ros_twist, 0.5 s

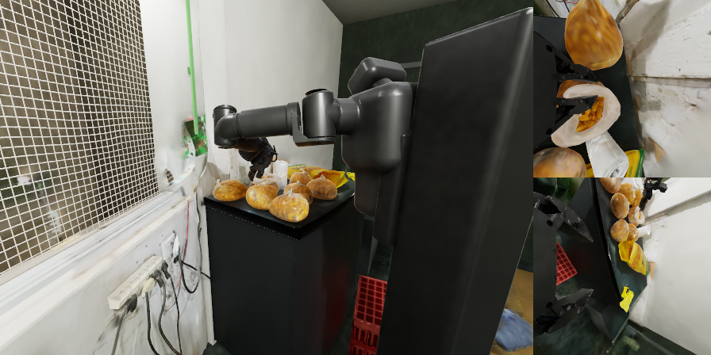R 267 -442 255, 77 29 -57, 36 -93 1, 103. L 603 291 105, 66 10 -75, 30 -94 14, 32. Camera -599 519 416, 94 -23 -25, -24 -97 0

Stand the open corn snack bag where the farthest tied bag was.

right_twist: {linear: {x: 0.000, y: 0.000, z: 0.000}, angular: {x: 0.00, y: 0.00, z: 0.00}}
right_gripper: {position: 0.103}
left_twist: {linear: {x: 0.000, y: 0.001, z: -0.001}, angular: {x: 0.00, y: 0.00, z: 0.00}}
left_gripper: {position: 0.013}
